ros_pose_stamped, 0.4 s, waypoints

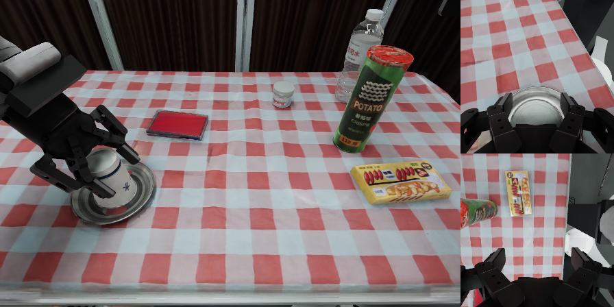R 321 -253 303, -5 -2 -100, -100 -2 5, 85. L 348 145 64, -18 -61 -77, -96 29 0, 63. Camera 90 -23 377, 69 -2 -72, -2 -100 2
right_pose: {position: {x: 0.3208, y: -0.2531, z: 0.3033}, orientation: {x: 0.714, y: -0.700, z: -0.012, w: 0.025}}
right_gripper: {position: 0.0849}
left_pose: {position: {x: 0.3478, y: 0.1451, z: 0.0644}, orientation: {x: 0.560, y: -0.755, z: 0.204, w: 0.273}}
left_gripper: {position: 0.0629}

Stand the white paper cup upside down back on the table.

right_pose: {position: {x: 0.3208, y: -0.2531, z: 0.3032}, orientation: {x: 0.714, y: -0.700, z: -0.012, w: 0.025}}
left_gripper: {position: 0.0503}
